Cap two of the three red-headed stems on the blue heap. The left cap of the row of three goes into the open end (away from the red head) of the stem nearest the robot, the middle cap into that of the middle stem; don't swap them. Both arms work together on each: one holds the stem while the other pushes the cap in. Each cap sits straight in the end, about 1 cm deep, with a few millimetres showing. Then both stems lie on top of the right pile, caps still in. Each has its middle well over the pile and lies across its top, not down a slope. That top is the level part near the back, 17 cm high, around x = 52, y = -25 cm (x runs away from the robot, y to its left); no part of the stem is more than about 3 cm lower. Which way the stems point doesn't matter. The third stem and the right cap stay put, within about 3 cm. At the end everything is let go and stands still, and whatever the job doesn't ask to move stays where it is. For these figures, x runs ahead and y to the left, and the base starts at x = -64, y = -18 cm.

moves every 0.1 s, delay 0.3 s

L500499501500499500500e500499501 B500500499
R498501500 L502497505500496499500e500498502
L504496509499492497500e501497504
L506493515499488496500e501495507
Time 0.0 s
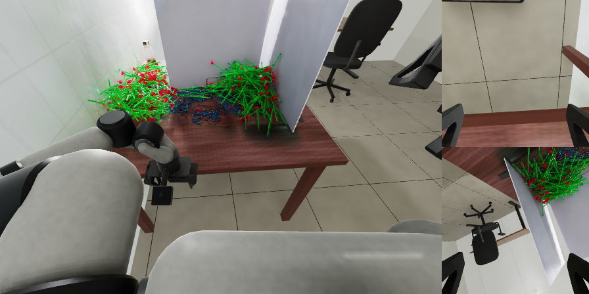C546 R579538315504564577412465533089e614566226 L467618321499600498400499499089e409558262

L508490520499485495500e502493509
L510488523498482494500e503491511
L508486527498479494500e503489512
L507485531499477495500e503487513
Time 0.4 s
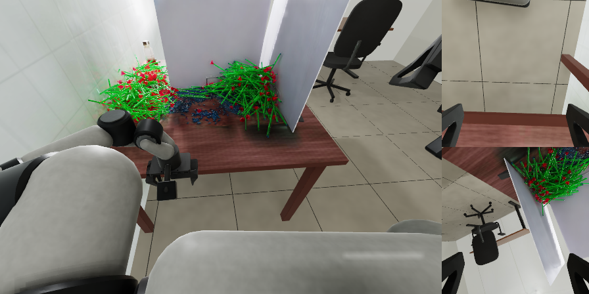C546 R579538315504564577412465533089e614566226 L469618324504600494401503483089e410556264

L505485533498476495500e504486514
L503486533498474496500e505485514
L500486535499473497500e505483513
L497486533499473498500e506481513
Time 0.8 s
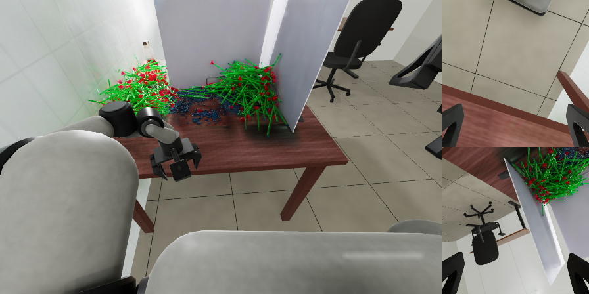C546 R579538315504564577412465533089e614566226 L471615334512599491413506452089e411551268

L492487532499472500500e506480513
L488488531500472502500e507479512
L485488529500473503500e507479511
L481489526501474504500e507480510
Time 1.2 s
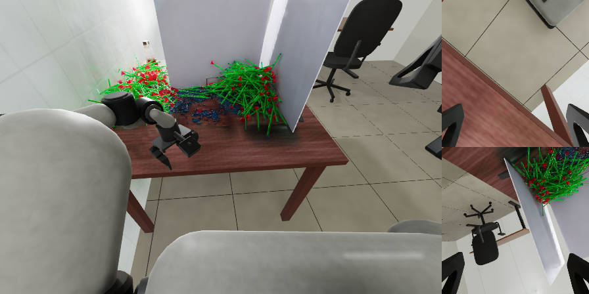C546 R579538315504564577412465533089e614566226 L468612345517598491440503420089e413544272

L478488523501476505500e507480508
L477489518501477506500e507480507
L477488516502479507500e507482506
L477488513503482507500e506483504
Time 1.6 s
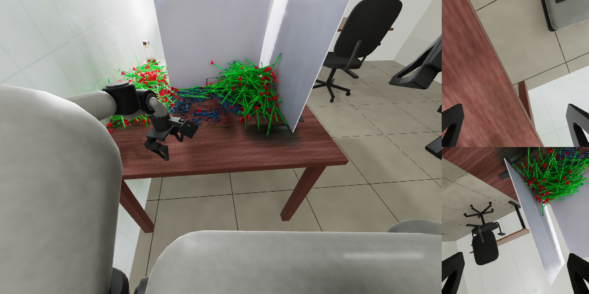C546 R579538315504564577412465533089e614566226 L459611353513599494474498403089e415536276

L480488511503485506500e506486503
L483490508502487505500e505488503
L489491507502491504500e504491503
L495493506502495503500e503495502
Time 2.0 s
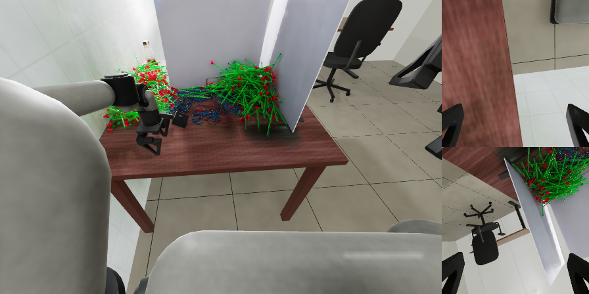C546 R579538315504564577412465533089e614566226 L448608357504600497502497400089e417530277

L501495505e502498502
L503497504
L503497504
L502497504
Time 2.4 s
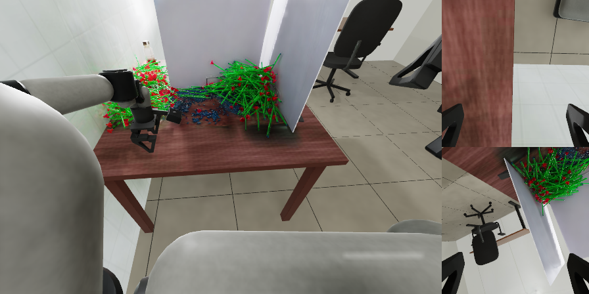C546 R579538315504564577412465533089e614566226 L444607358500600498512498401089e418528277

L502497504
L502498503
L501498502
L501499501
hold
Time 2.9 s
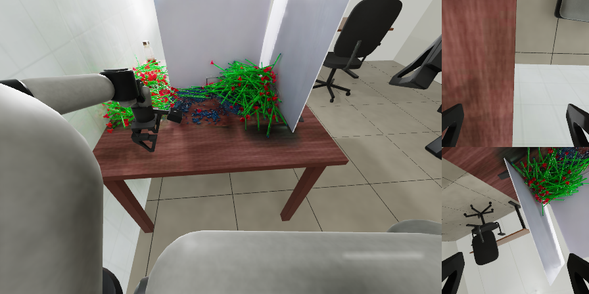C546 R579538315504564577412465533089e614566226 L444606358500600499512499401089e419528278

hold
R501500501e500501500
R503500502500501502500e500501500
R507499504500503504500e500502501
R511498506500504506500e500504502
R515498508500505509500e499505503
R519497510500507511500e499507504
R522497512500508513500e499508505
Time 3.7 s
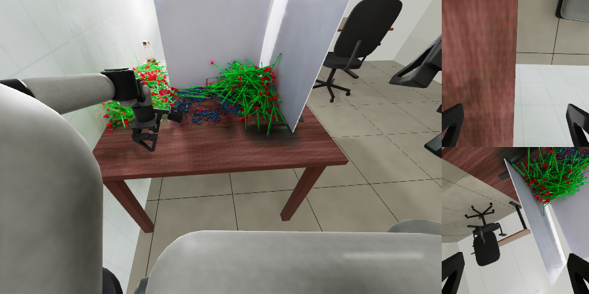C546 R580538317503564576414463535089e614567227 L444606358500600499512499401089e419528278

R524498513500509514500e499508506
R527499515499510516500e499510507
R528502517499510517500e498511509
R529504517499510518500e498512510
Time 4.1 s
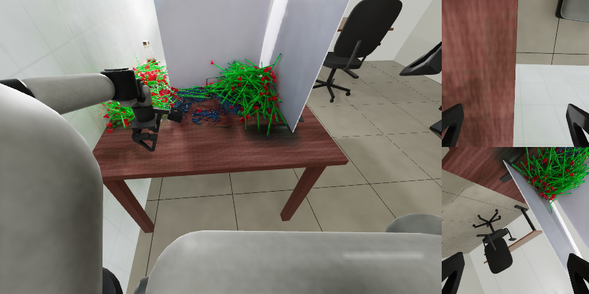C546 R589538322499566576427448545089e614570229 L444606358500600499512499401089e419528278

R530507518498511520500e497512511
R530510521497511521500e497512513
R528514522496510521500e497513515
R525518524495510522500e496514517
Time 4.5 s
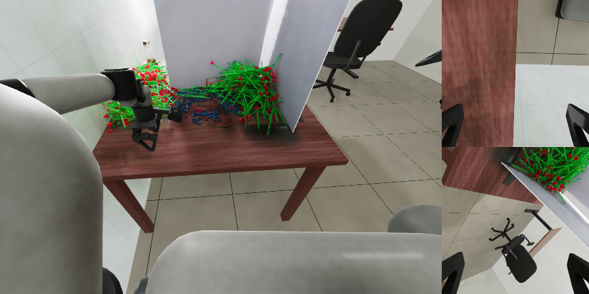C546 R599540328493567574447435554089e613573233 L444606358500600499512499401089e419528278

R521522526494510523500e495514518
R516526527493509523500e494514519
R510529529492508523500e493514521
R504533531491507523500e491514524
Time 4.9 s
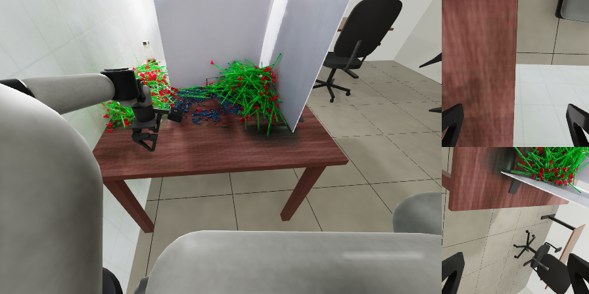C546 R608548338482569570477428565089e612578239 L444606358500600499512499401089e419528278

R495535533490506522500e490513525
R486535534489505522500e489511527
R476535534488503520500e488509529
R468535534487502519500e487508530
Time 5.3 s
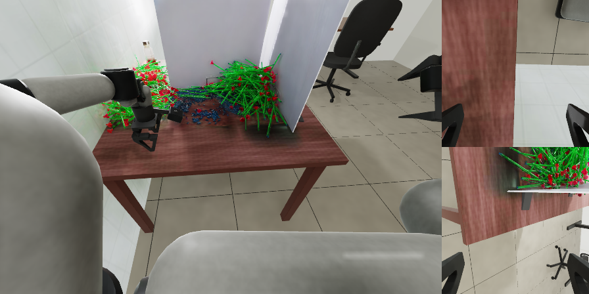C546 R610563351467570563507435575089e609583248 L444606358500600499512499401089e419528278

R458534533486500517500e485506531
R449532530485498515500e484504532
R440529527485497513500e483502533
R434526523485496510500e482500533
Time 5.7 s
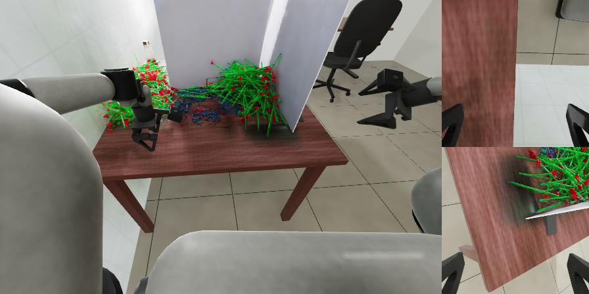C546 R597579365449570551524455586089e604586259 L444606358500600499512499401089e419528278

R429523519485495508500e480498533
R425519513485494505500e479495533
R422516507486493502500e478493532
R421513501487492500500e478491530
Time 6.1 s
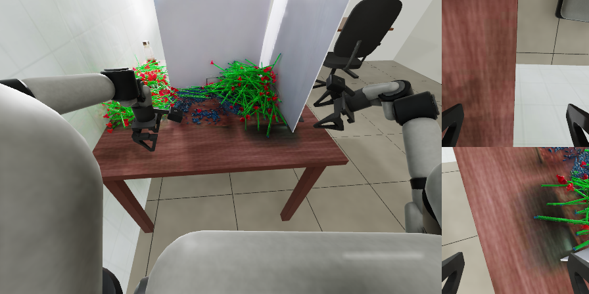C546 R571592374436570531524480595089e598586272 L444606358500600499512499401089e419528278

R423512495488492497500e477490529
R426511489489492495500e477488527
R429509484491492493500e477487525
R435509481493492491500e477485523
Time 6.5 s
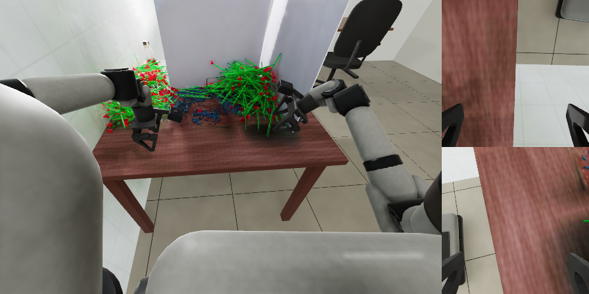C546 R540601375435575509515501599089e590584283 L444606358500600499512499401089e419528278

R441508478495492489500e477485522
R447508476496493488500e477484520
R454508474498493487500e478484518
R460509474500493486500e479484516
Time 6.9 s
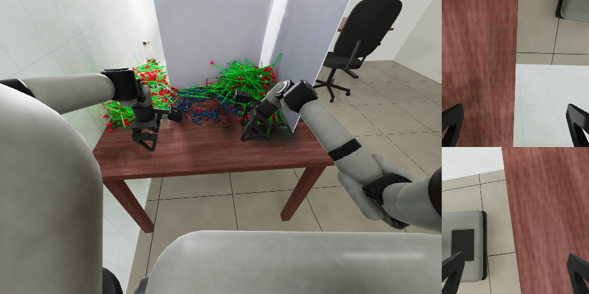C546 R513607366445583492504512599089e581578293 L444606358500600499512499401089e419528278

R466509474501494487500e480484514
R473508476502495487500e481484512
R479508479504495487500e482485510
R483508481505495487500e483485509
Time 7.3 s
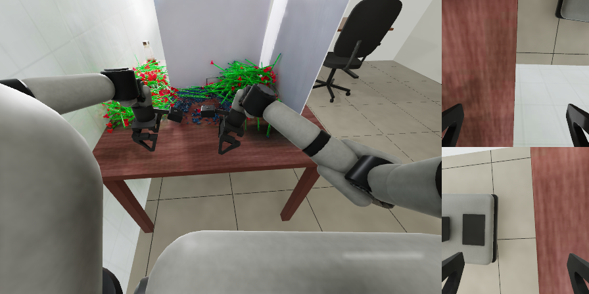C546 R495612354465592486497514599089e572572299 L444606358500600499512499401089e419528278

R487507482505496488500e484486508
R490506485506497489500e485487506
R493505488506497490500e487488505
R495505489506497491500e488489504
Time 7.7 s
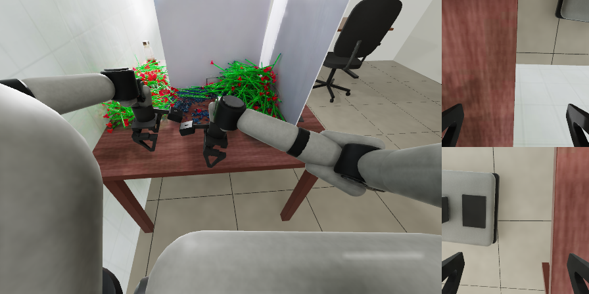C546 R490616346481597489494510599089e567567302 L444606358500600499512499401089e419528278

R497504492505497492500e490491503
R498503494505497494500e492492503
R499502496504498495500e494494502
R499501498504499496500e495495502
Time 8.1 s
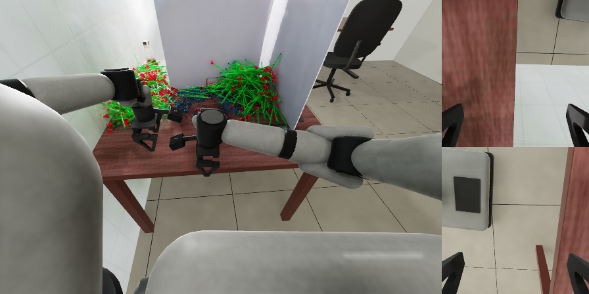C546 R488619342494600496491504600089e563563304 L444606358500600499512499401089e419528278

R498500498e496497501
R498500499e498498501
hold
hold
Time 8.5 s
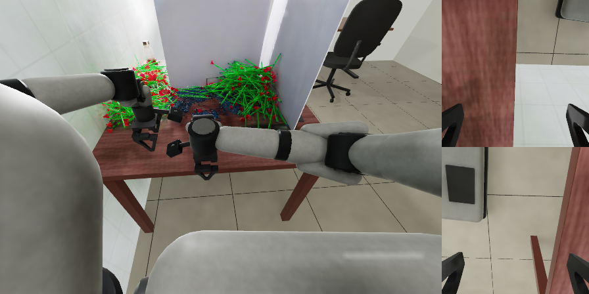C546 R488620340499600499490501599089e561561305 L444606358500600499512499401089e419528278

hold
hold
hold
hold
hold
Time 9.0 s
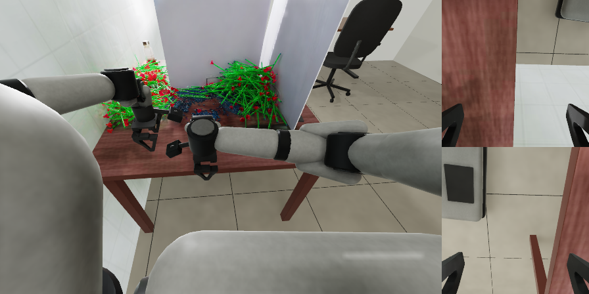C546 R488620340499600500490500599089e560561305 L444606358500600499512499401089e419528278

hold
B505501499
B510503498
B515504498
B518505498
B519506498
B519506498
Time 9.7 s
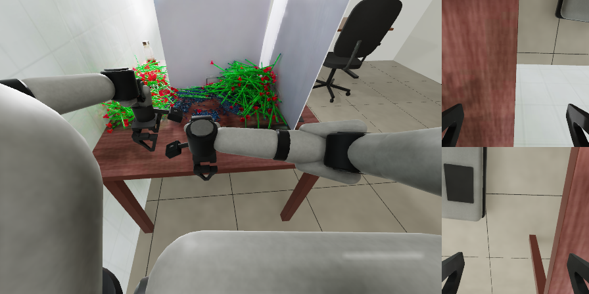C545 R487617343499600500490500599089e559558308 L444603362500600499511499401089e418525282

B518506497
B518506497
B518506497
B519506498
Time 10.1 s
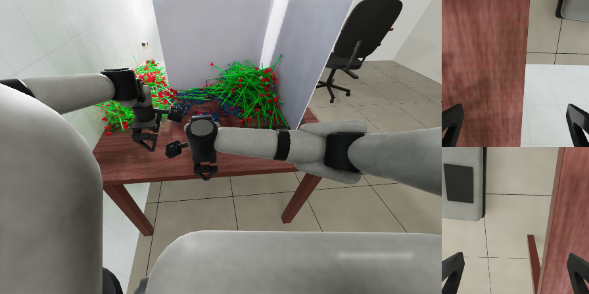C545 R488618344499600500489500599089e560559309 L444604362500600499512499401089e419526281

B519506498
B519506498
B519506497
B519506497
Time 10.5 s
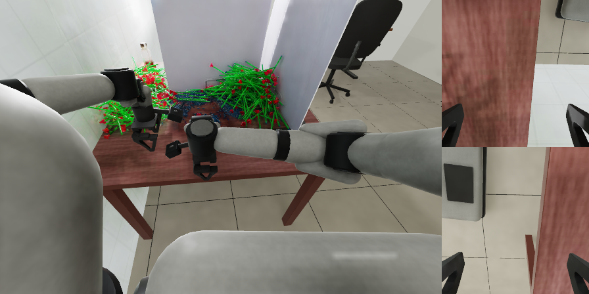C546 R487618342499600500489500599089e559559307 L443604361500600499512499401089e418525280

B519507497
B519507498
B518507498
B518506498
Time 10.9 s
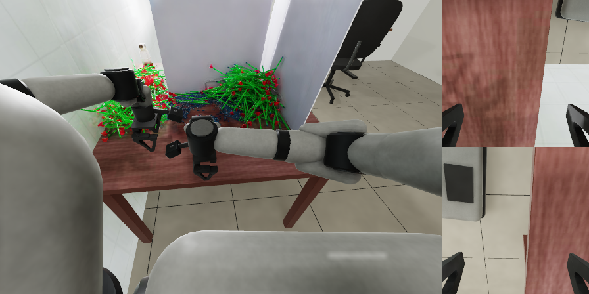C546 R488617344499600500490500600089e560558308 L445603362500600499511499401089e419524282

B518506497
B519506497
B519506497
B519506498
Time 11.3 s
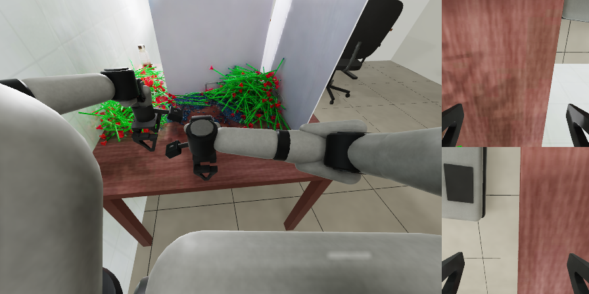C546 R487618343499600500489500599089e560559307 L444604361500600499512499401089e418526280

B519506498
B518506498
B518506497
B518506497
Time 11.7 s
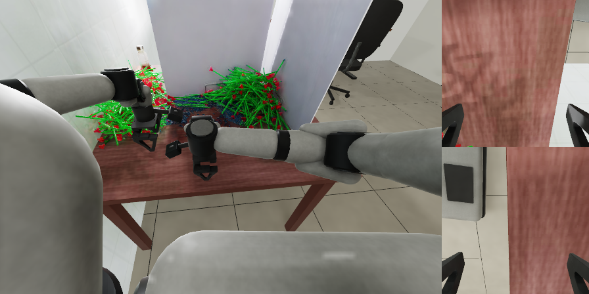C545 R489617340499600500488500599089e562558305 L445603358500600499513499401089e421524277

B519506497
B519506498
B519506498
B519506498
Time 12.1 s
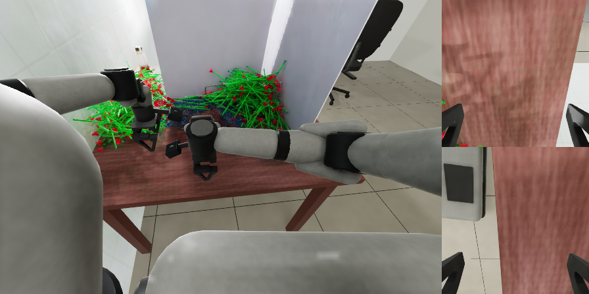C545 R488620346499600500489500599089e561561311 L445606364500600499512499401089e419527283

B519506497
B519506497
B519506498
B518507498
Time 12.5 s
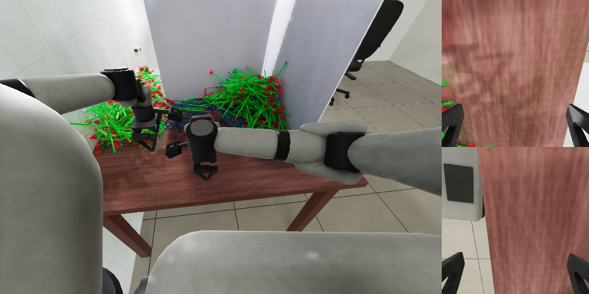C546 R487619341499600500489500599089e560560306 L443605359500600499512499401089e418526279

B518507498
B518507497
B519506497
B519506497
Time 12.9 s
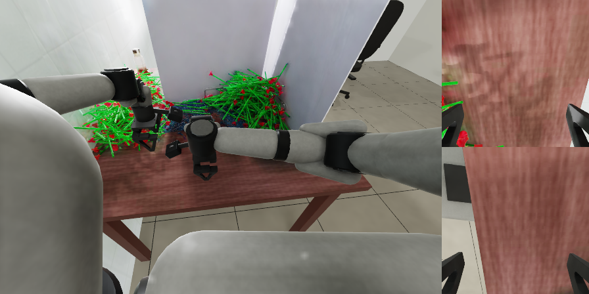C546 R489618339499600500490500599089e561560303 L445605357500600499511499401089e419526277

B519506498
B519506498
B519506498
B518506497
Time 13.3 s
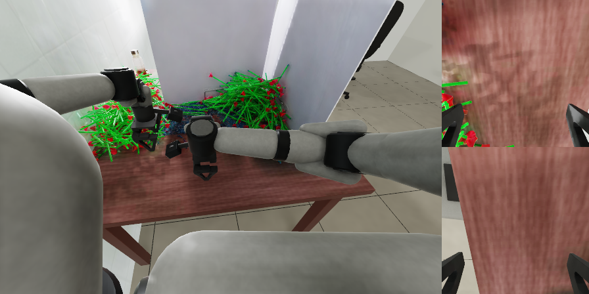C545 R490620345499600500489500599089e562561310 L446606363500600499512499401089e421527282

B518506497
B518506498
B519506498
B519506498
